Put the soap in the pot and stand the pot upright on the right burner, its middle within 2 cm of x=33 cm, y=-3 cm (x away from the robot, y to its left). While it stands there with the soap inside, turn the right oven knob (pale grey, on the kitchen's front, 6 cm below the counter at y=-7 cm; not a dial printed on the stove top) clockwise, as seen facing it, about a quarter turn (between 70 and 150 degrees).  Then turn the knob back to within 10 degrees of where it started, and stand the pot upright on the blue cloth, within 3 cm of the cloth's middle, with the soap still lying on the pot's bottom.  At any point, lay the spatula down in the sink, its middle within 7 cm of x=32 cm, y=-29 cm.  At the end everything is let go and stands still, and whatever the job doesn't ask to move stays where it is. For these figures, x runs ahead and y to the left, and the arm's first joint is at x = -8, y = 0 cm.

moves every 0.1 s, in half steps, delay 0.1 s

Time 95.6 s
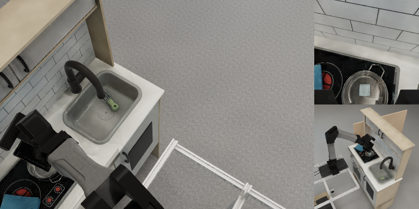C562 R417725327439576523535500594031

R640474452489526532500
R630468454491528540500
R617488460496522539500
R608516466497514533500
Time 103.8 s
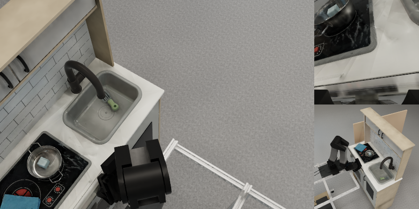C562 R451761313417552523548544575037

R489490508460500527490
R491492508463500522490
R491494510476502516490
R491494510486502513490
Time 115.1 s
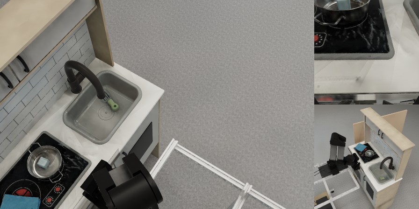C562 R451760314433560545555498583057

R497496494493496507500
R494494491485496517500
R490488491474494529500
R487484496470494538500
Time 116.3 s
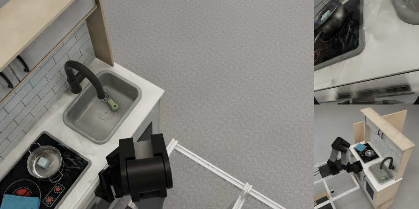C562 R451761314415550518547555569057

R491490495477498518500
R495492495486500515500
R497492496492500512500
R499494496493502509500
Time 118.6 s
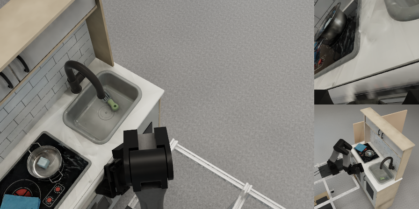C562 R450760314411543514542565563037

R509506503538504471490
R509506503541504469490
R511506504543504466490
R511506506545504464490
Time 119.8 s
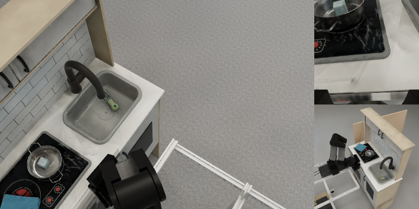C562 R450760314427557538554514583037

R507500503507500493490
R507500503507500493490
R507500503507500495490
R507500503506500497490
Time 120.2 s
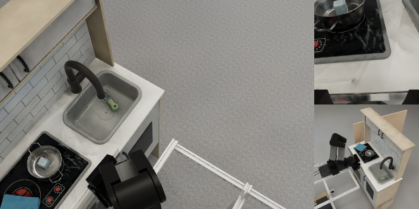C562 R450760314428558539555512583037

R506500501
R504500501
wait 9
R504500499502500498521
R504500499502500498521
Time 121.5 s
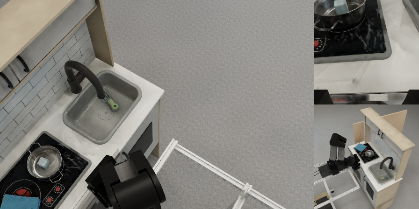C562 R450760314428558539554511583037

R504500499502500498520
hold
R496498503
R496498501
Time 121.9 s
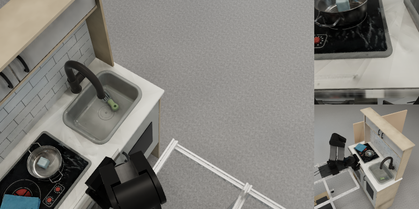C562 R451760313429559540553508584057

R494498503
R507488503
R516478501496500499500
R524452508494498501500
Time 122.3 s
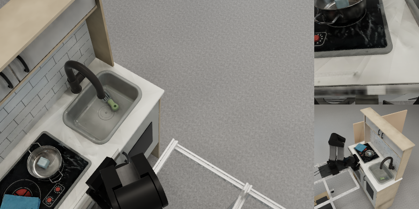C562 R453761312431561538555510583057

R521430519497494505500
R512394534502492510500
R504370538502490514500
R489346544506488509500
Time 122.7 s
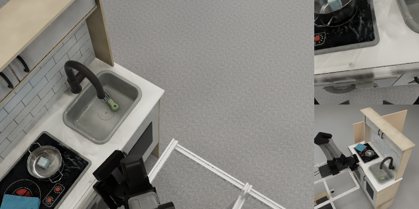C562 R460752310434568531558520579057

R478334552509486505500
R449350570506488497500
R427372581501488494500
R396438579490492488500
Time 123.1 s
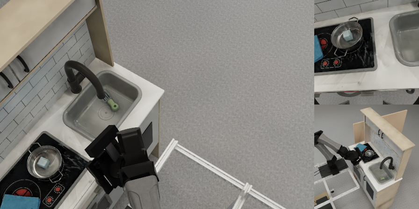C562 R456727318432568527554521582057

R380494571483498483500
R385528564478502479500
R400530568481506481500
R424518564487508486500
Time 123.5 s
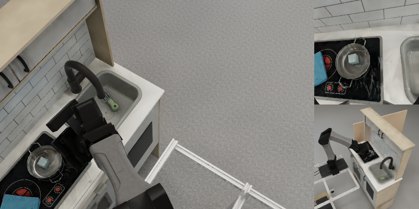C562 R436724328437576516549524584057

R440514551492506489500
R466512528495504493500
R480510516495504497500
R491510508
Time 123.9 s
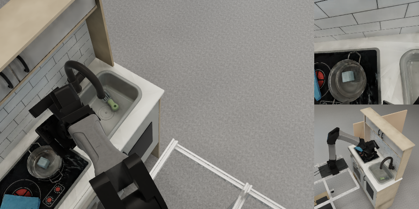C562 R428725335441580514552524582057

R491508508
R491508508
R491508508
R495508505
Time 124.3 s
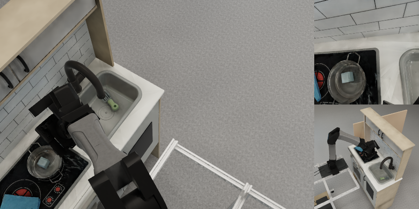C562 R428726336442580514553525581057

R496504503
hold
hold
hold
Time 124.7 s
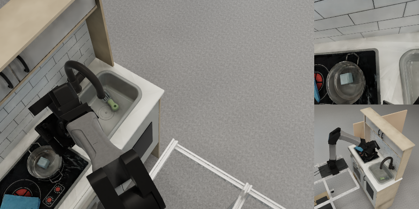C562 R427726336442580514554525581057

hold
hold
R483512505500498500476
R463520510500500500476
R453534512500500500489
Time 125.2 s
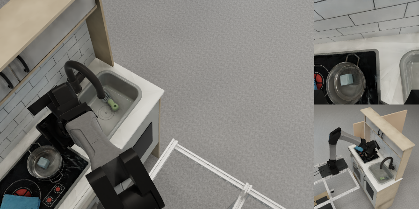C562 R426727336442580513553525581034

R454540514502502500509
R469540509
R481538505
R490534502
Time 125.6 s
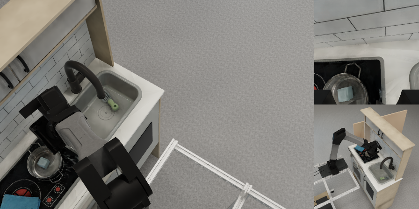C562 R418734338442580513552525581033

R495538497
R505536491
R510532486495500495500
R513526484495500495500
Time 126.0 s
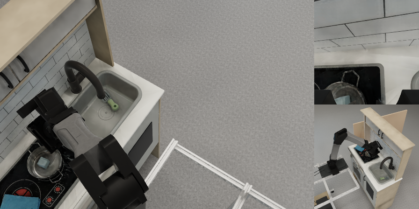C562 R416736340441579515553524582033

R512522486
R512520486
R512520486
R510518488
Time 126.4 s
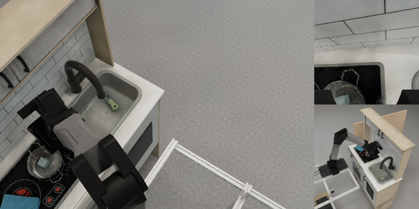C562 R416737339442580515553524581033

R507512493
R502504498
hold
hold
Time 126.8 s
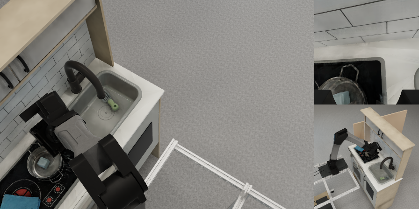C562 R417739338443581513553524581033

hold
R500500500500500502466
R500500500500500500466
R502500500498500500481
hold
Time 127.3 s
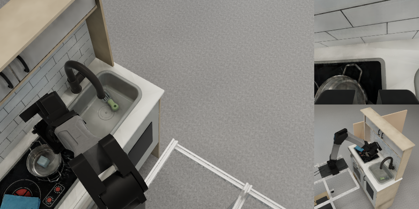C562 R417739338442581514553524581004

hold
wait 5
R491462508505500505496
R484426515510500509496
R481400509512500510496
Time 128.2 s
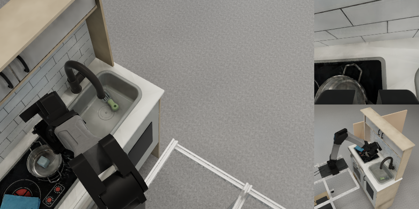C562 R418739337443582512554525581004

R475378508515500514496
R458388471517500515496
R444410430517500515496
R441444390510502510496
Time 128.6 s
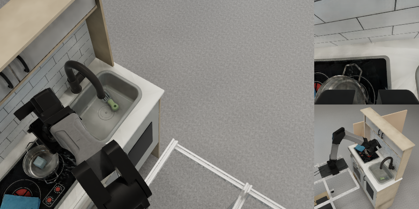C562 R416730333443581512552525581004

R454476372503506506496
R462488383501510504496
R463482399503514506496
R465482427505514505496
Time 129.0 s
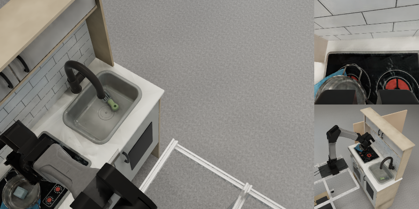C562 R407730310443582509549525584004

R471486446505514505496
R482486479505514505496
R492482499505512507496
R493478509505510507496
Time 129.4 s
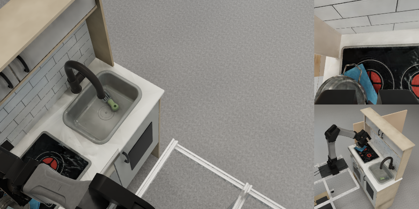C562 R403731300445583509551524583004

R495478509506506509496
R493478507506506509496
R495478507506504509496
R495476505505504507496
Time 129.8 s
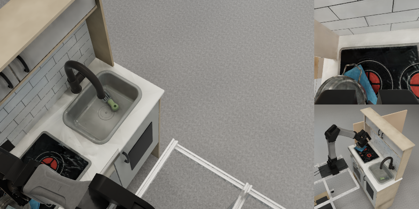C562 R403731300445583512553524582004

R495478505503502508496
R496486503
R498494500
hold
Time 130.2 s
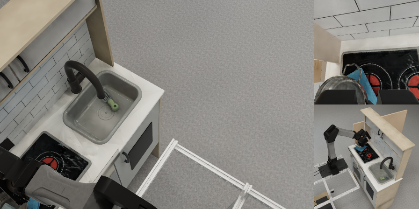C562 R403728301442581514553524581004

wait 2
R504528499499500496496
R504552499497500492496
R506558499497500492496
R506562499496500490496
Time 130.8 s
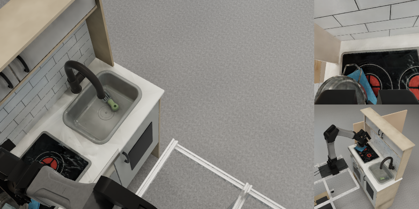C562 R402730301441580514553524581004

R508550499497500492496
R504536501499500496496
R502526500
R502522500
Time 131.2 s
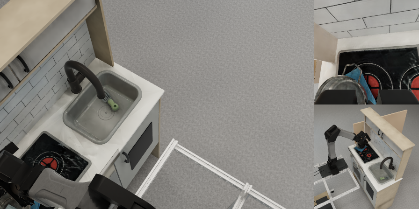C562 R402734301441579515553524582004

R504522499
R502520500
R502520500
R502520500
R502520500
R502516500
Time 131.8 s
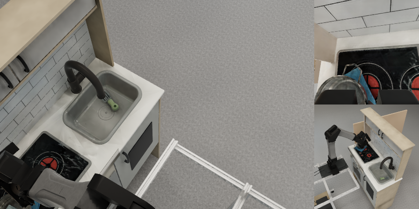C562 R403735301442580514553524581004

R500506500
hold
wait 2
R498500500500498500530
R498500502500500500530
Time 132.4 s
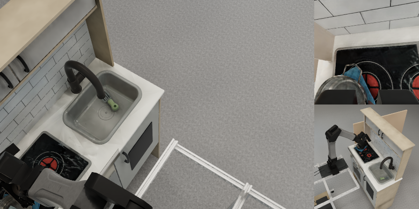C562 R403737301443581514553524581006

R498500500500500502524
hold
hold
R504502499
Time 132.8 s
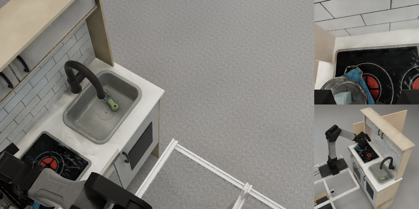C562 R402736301442580514553524581033

R504502499
R504502499
R504502499
R504502499
R497470505503500504500
R489436508506500509500
R491414510506500511500
R484388515509500517500
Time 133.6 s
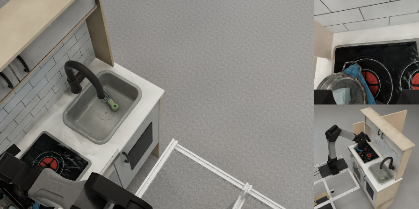C562 R405737300445582513554523581033

R486372511509500519500
R493372505509500517500
R507410495506500509500
R514446489503500504500
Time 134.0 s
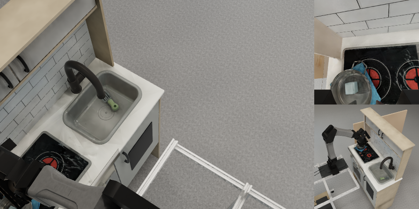C562 R406724299443581513553524581033

R509466492
R500472498
R494470501503500506500
R494470501503500508500
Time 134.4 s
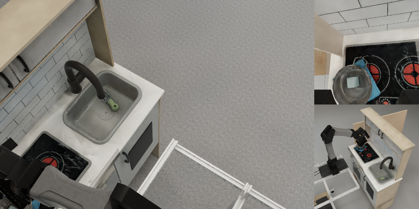C562 R408723298445582513554523581033

R492468501503500508500
R492468501503500508500
R492470501503500508500
R490474504503500506500
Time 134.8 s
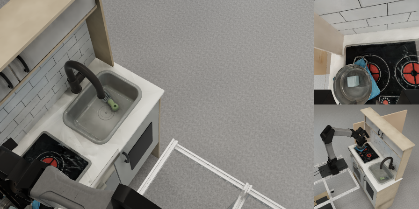C562 R408721298444582513554524581033

R492482503
R494490503
R500498500
hold
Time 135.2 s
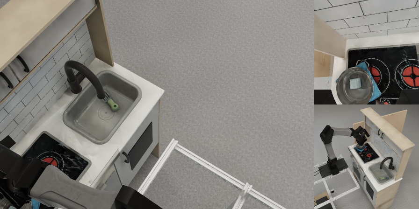C562 R407719299443581514553524581033

hold
hold
hold
hold
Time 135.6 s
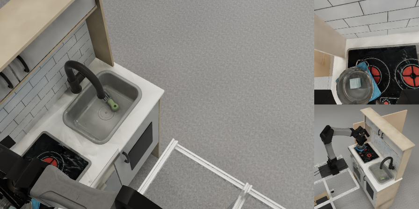C562 R407719299443581514553524581033

hold
hold
hold
hold
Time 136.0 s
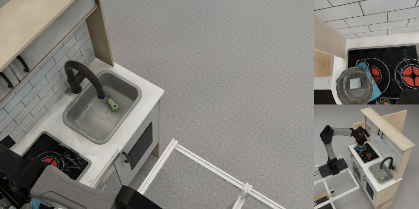C562 R407719299443581514553524581033

hold
hold
hold
hold
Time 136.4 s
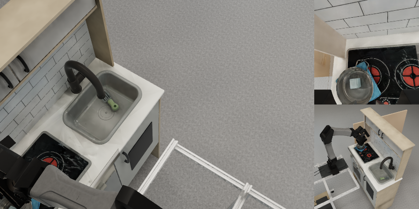C562 R407719299443581514553524581033

done
